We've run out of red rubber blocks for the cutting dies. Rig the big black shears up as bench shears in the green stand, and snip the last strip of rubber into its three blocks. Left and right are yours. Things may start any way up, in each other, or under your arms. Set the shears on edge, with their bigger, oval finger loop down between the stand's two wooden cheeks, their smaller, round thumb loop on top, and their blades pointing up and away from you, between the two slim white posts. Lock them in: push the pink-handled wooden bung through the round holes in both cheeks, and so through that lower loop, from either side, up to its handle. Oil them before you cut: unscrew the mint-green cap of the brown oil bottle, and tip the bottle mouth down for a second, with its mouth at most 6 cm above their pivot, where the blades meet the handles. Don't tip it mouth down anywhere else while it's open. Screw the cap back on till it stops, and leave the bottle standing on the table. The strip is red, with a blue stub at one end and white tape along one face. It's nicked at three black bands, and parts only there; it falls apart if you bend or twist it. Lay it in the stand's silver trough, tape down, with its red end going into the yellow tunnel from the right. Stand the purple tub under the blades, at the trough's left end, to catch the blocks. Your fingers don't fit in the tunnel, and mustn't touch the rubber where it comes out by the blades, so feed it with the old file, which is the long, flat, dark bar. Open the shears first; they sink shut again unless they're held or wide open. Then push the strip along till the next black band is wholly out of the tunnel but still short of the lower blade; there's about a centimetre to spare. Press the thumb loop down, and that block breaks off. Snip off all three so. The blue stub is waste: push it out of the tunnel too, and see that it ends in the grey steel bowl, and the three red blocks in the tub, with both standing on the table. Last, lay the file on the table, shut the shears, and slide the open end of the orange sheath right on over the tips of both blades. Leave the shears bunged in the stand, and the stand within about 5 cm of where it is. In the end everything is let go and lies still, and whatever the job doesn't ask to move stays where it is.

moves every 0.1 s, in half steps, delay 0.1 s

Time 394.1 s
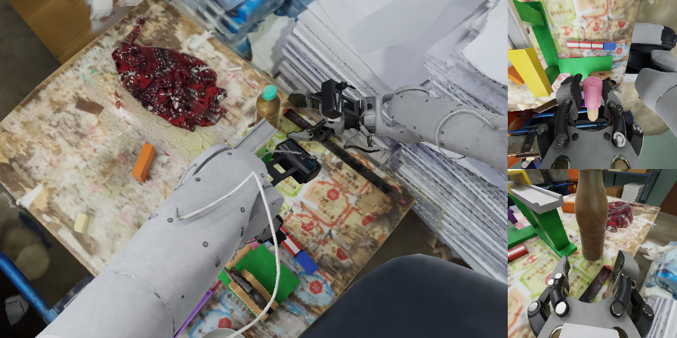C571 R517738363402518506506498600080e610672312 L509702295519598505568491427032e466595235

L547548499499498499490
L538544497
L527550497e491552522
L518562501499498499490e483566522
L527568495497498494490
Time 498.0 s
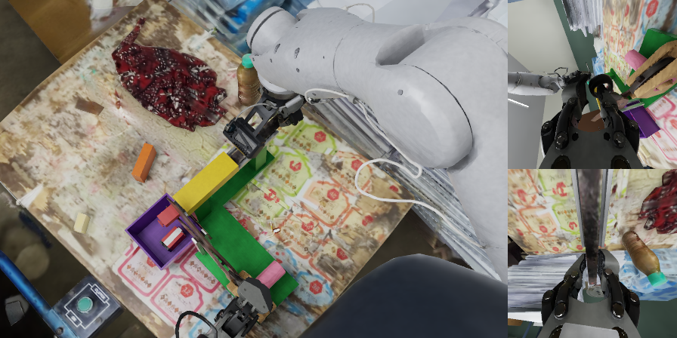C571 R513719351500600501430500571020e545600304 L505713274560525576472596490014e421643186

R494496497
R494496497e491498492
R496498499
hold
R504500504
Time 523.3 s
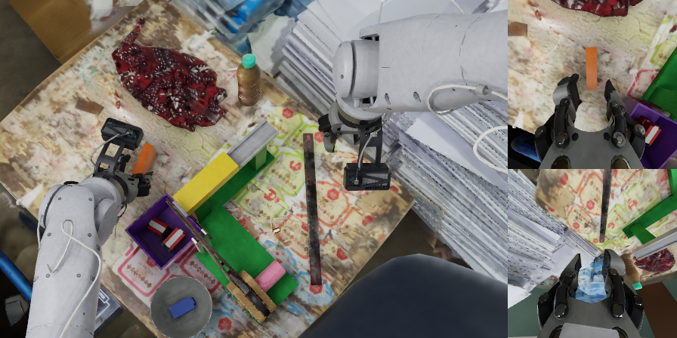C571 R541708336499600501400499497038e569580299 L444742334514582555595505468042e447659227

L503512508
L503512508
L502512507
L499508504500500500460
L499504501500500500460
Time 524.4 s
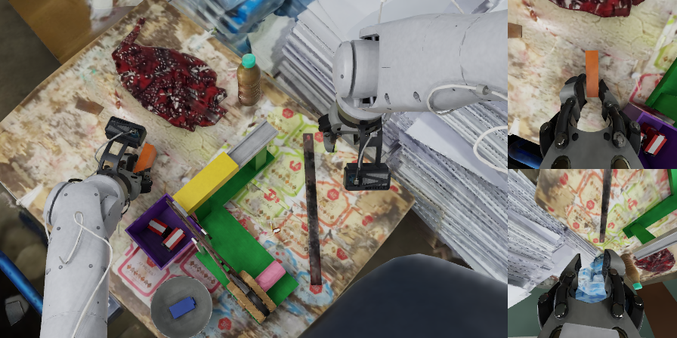C571 R541708336499600501400499497038e569580299 L445745336515582555594505468020e452660231

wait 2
L500476500500504503490
L500452500500506506490
L500446503502518510490
L503456503502528513490
L500466500502530515490
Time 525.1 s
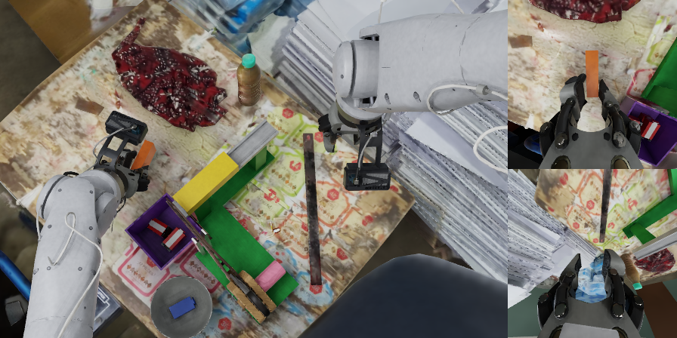C571 R541708336499600501400499497038e569580299 L445738335516583554591509459020e446656228

L499466499502532515490
L500466497502534518490
L500466497502534518490
L501466496502534518490
L500466497502534518490
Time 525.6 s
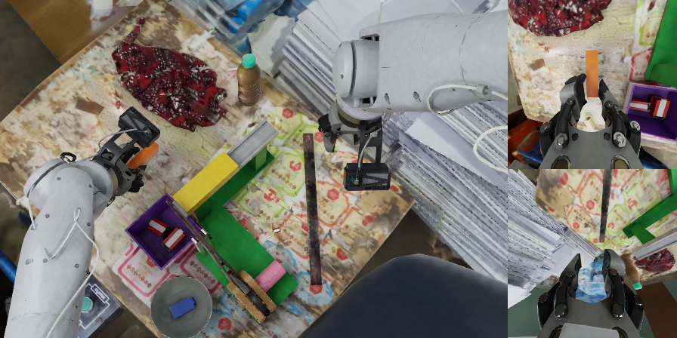C571 R541708336499600501400499497038e569580299 L446731334519585550572522435020e444649229

L503466497501534517490
L503466497501534517490
L506466497502536518490
L507468495502536518490
L507468493499536518490
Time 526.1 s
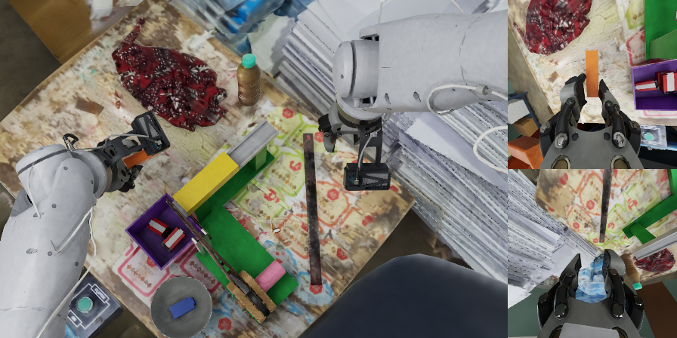C571 R541708336499600501400499497038e569580299 L446723332520587545544533416020e443642230

L504466493498536517490
L507464495498536517490
L507464495498536517490
L505464494498536517490
L504462493496534516490
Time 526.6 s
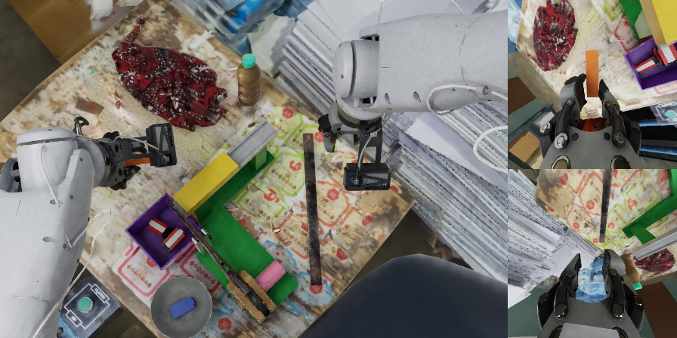C571 R541708336499600501400499497038e569580299 L448716329520591536510535407020e444634232

L505462491494534516490e528448523
L505460491492536517490e534446525
L502460489491536519490
L504460490492534517490
L509460490491534516490
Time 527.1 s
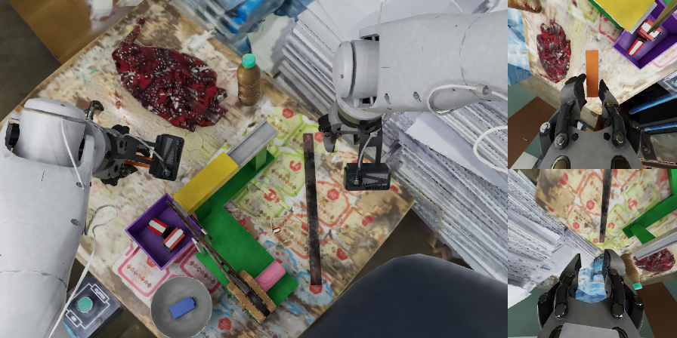C571 R541708336499600501400499497038e569580299 L449707326518595524476528407020e451624237

L511462488488536516490
L511464488488536516490
L511468485489534517490
L513472482488532516490
L518474481485534516490
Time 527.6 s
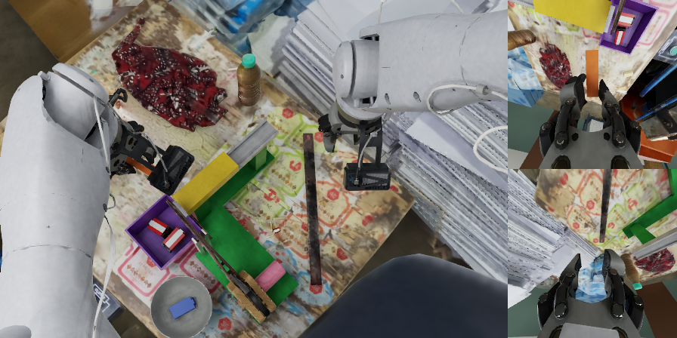C571 R541708336499600501400499497038e569580299 L452700322512599511447515416020e459618241

L518478481487534518490
L518478481487532518490
L512486487491520510490
L507494498497506503490
L499496501
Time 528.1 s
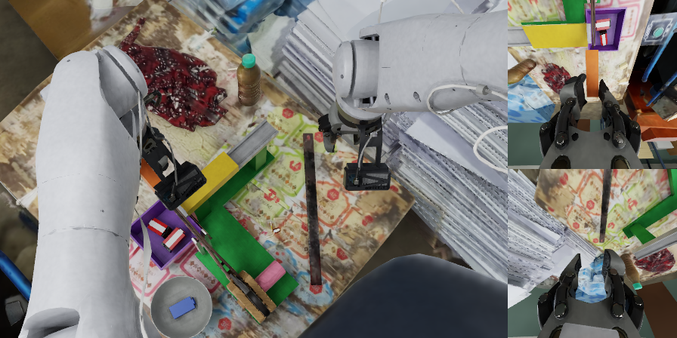C571 R541708336499600501400499497038e569580299 L455695317501600497426498433020e467614244

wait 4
L503502497
L504508493
L505508491
L508506491
L508506491
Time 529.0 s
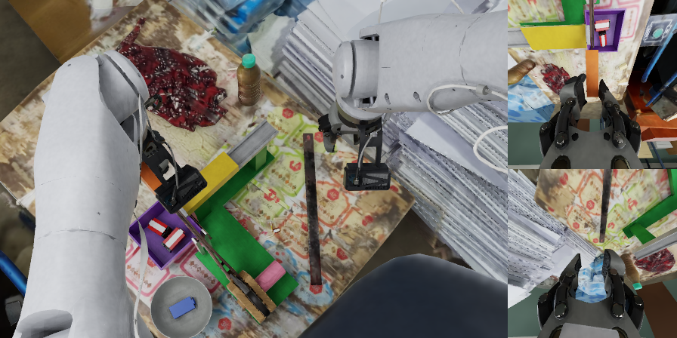C571 R541708336499600501400499497038e569580299 L456696316500600497426498432020e465612243

L507506493
L507506493
L510506492
L510506492
L508506494e485496492
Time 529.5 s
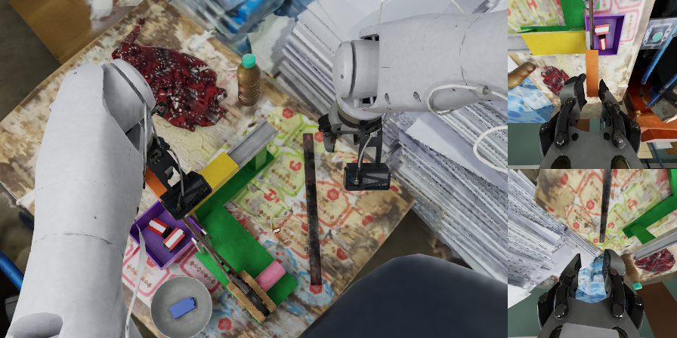C571 R541708336499600501400499497038e569580299 L457697314500600497426498432020e464610242

L508506491e484496491
L510508492
L510508492
L510506492
L508506494
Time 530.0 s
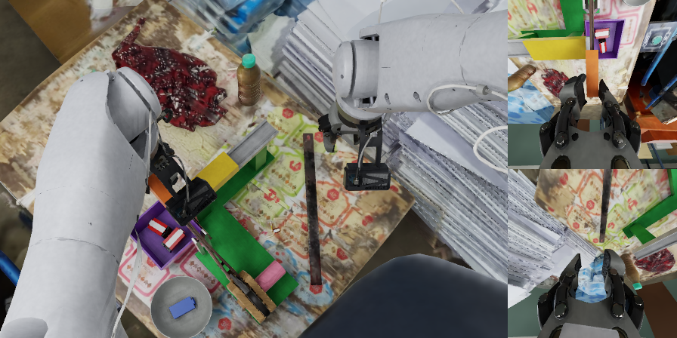C571 R541708336499600501400499497038e569580299 L459699312500600497426498432020e462610241

L507506493
L508508491
L510506492
L510506492
L508506491
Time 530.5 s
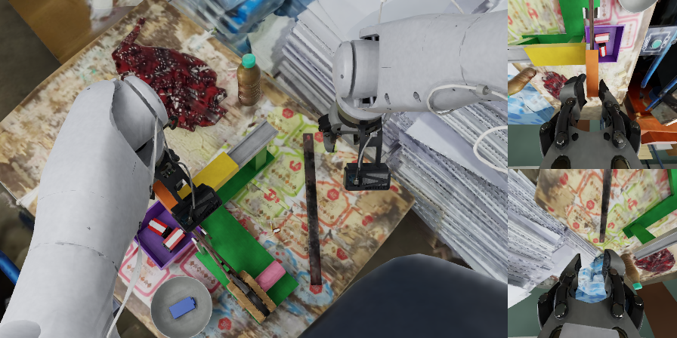C571 R541708336499600501400499497038e569580299 L461701311500600497426498432020e461609240

L507506493
L508506494
L510506492
L510506492
L508506494
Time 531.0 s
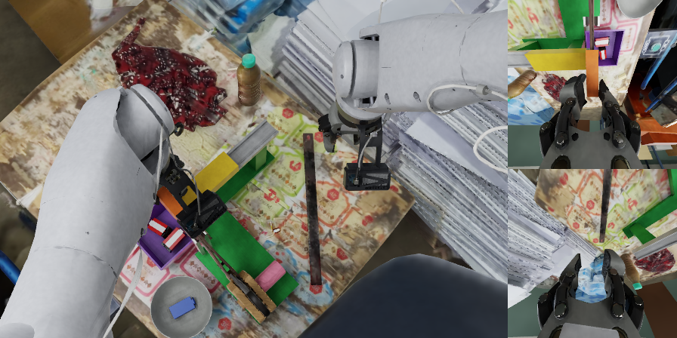C571 R541708336499600501400499497038e569580299 L463702309500600497426498432020e460608239

L508506491
L507506493e506486497
L508506494e507486498
L505508491
L508508491
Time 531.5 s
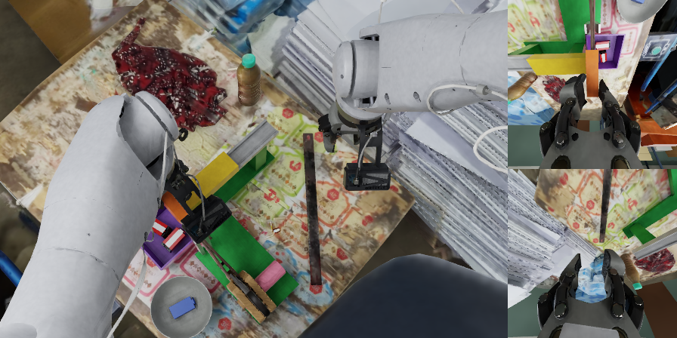C571 R541708336499600501400499497038e569580299 L464704307501600498426499432020e460606238

L507504493
L504502496
L504504496
L506504497
L507504495e508490500
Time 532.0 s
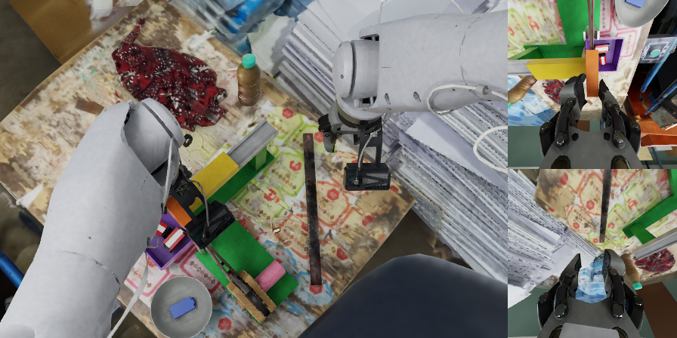C571 R541708336499600501400499497038e569580299 L465705306500600497426498432020e460606238

L507504495e510488501
L507506493
L508508491
L508508491
L500500500500500500490
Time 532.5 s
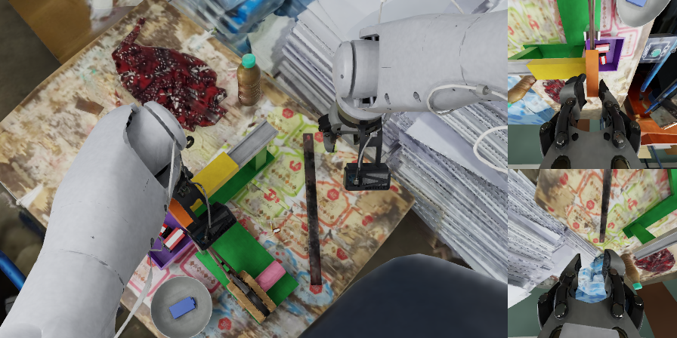C571 R541708336499600501400499497038e569580299 L465705306499600499426499432020e461604238

hold
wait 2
L501502499500500500522
L501502499500500500522
L501500499500500500519
L500500500500500500505
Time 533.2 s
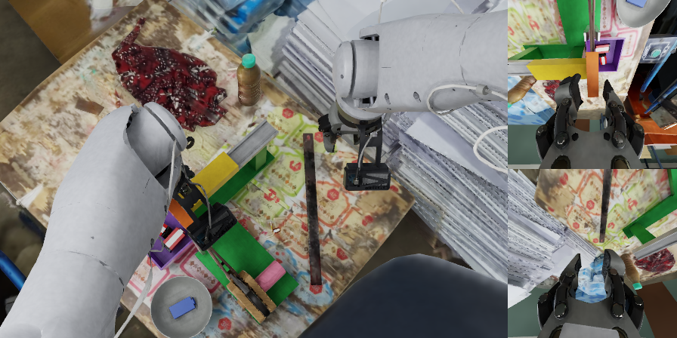C571 R541708336499600501400499497038e569580299 L466706305500600499426499432038e461604238

hold
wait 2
L500462500
L499426501
L475426488
L456450468
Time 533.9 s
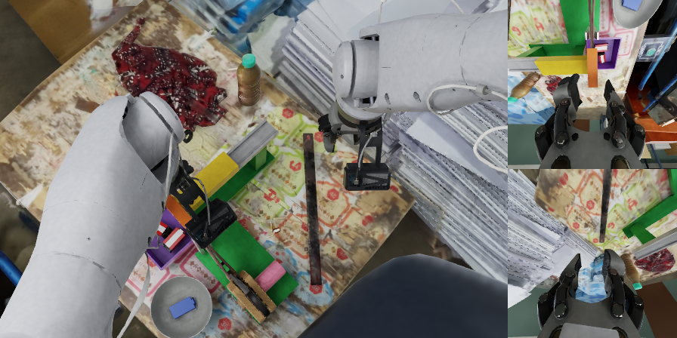C571 R541708336499600501400499497038e569580299 L465697305500600498426499432041e461600236

L463474469
L462484468
L453488460
L444486457e481470464
L446486456e484470464
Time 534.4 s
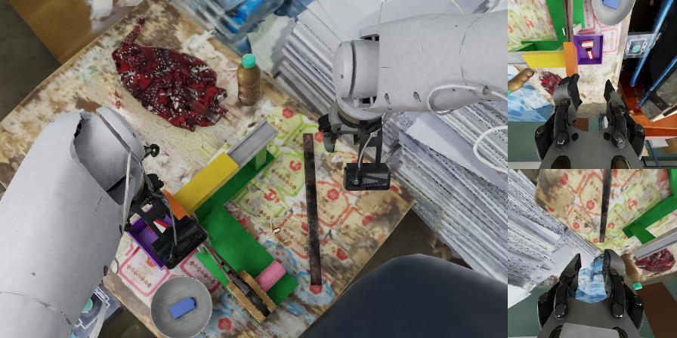C571 R541708336499600501400499497038e569580299 L456692297500600498426499432041e456593228

L447486454
L449488458
L469492474
L476494478
L476494478
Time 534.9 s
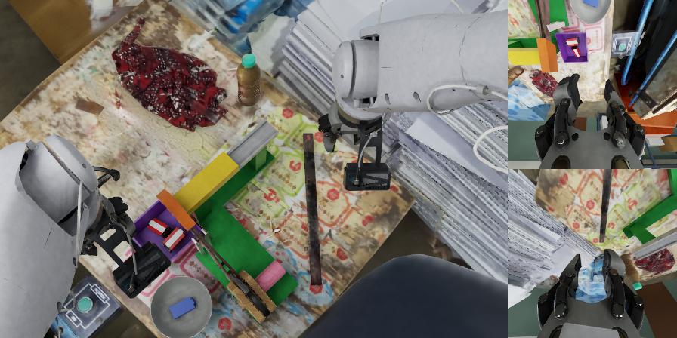C571 R541708336499600501400499497038e569580299 L445689287500600499427499432041e451587220

L474494479
L479494481
L484496485
L485496489
L488496489
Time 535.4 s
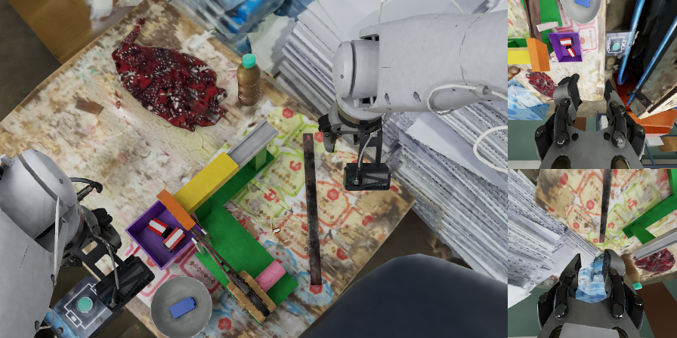C571 R541708336499600501400499497038e569580299 L440688283500600499427499432041e450586216

L488496489
L487498488
L488498492
L494498495
hold
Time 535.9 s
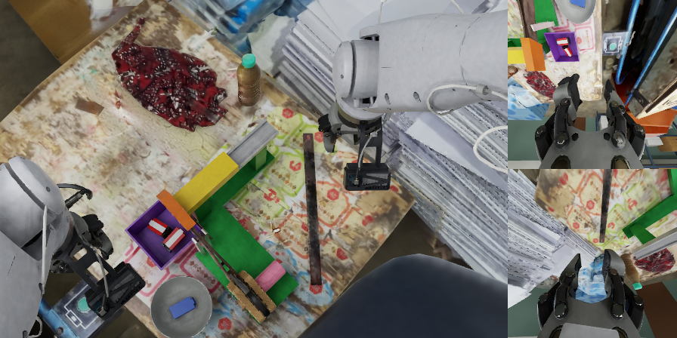C571 R541708336499600501400499497038e569580299 L438687281500600499427499432041e449585214

hold
hold
hold
hold
hold
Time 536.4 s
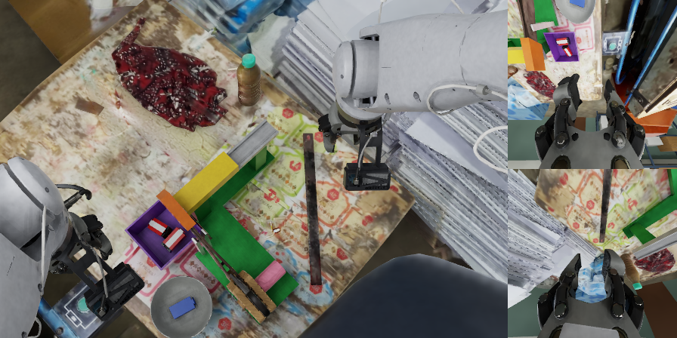C571 R541708336499600501400499497038e569580299 L437687281500600499427499432041e449585214

hold
hold
hold
hold
hold
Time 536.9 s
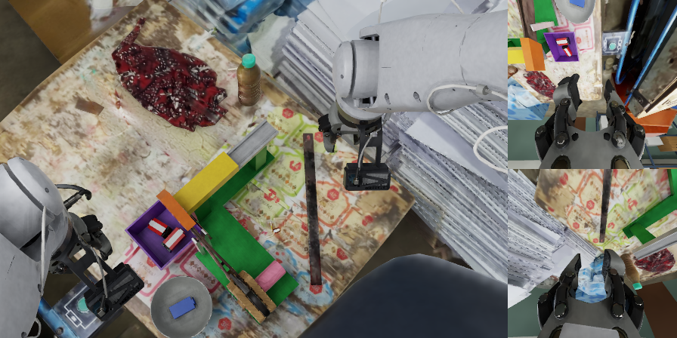C571 R541708336499600501400499497038e569580299 L437687281500600499427499432041e449585214

hold
hold
hold
hold
hold
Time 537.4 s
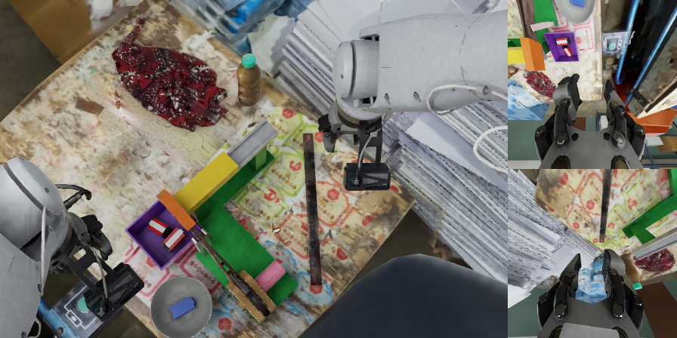C571 R541708336499600501400499497038e569580299 L437687281500600499427499432041e449585214

done
